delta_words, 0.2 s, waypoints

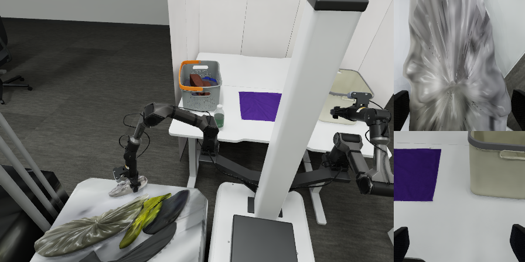R 673 636 867, 6 53 84, 100 0 -8, 100. L -357 1049 780, -12 99 -8, -46 2 89, 99. Camera 1077, 0 65 76, 100 0 0

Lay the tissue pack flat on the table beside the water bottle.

R right 0 L left 1 down 2 near 1 tipaway 0 open 1
